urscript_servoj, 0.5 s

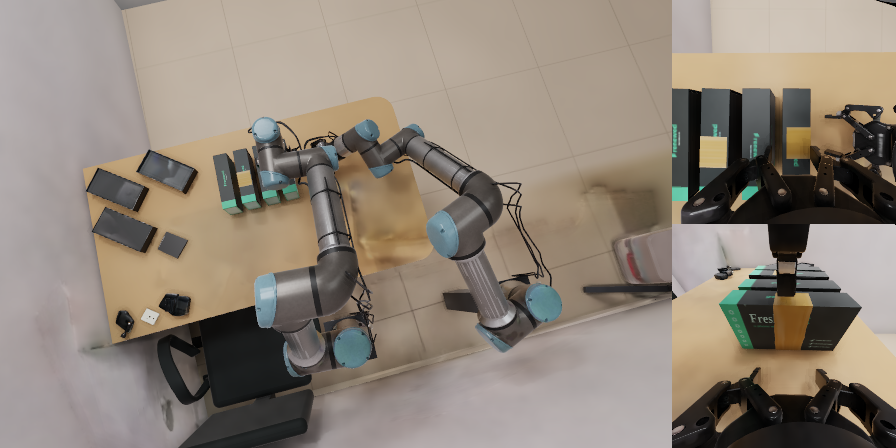R joints 113 -33 67 -144 -49 119, 654 311 24, -2 71 -71, 100 3 0, 88. L joints 88 -65 88 -113 -90 -184, 645 411 127, -1 0 -100, 3 -100 0, 64. Camera 167 325 1441, 17 -4 -98, -22 -97 0
servoj([1.9709, -0.5769, 1.1724, -2.5138, -0.8468, 2.0753]) # right
rq_move(0) # right
servoj([1.5324, -1.1309, 1.5415, -1.9797, -1.5754, -3.2094]) # left
rq_move(68) # left

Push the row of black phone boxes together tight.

servoj([2.0527, -0.4523, 0.9730, -2.5027, -0.8770, 2.1750]) # right
servoj([1.6375, -1.2566, 1.5478, -1.8611, -1.5758, -3.1043]) # left
rq_move(0) # left
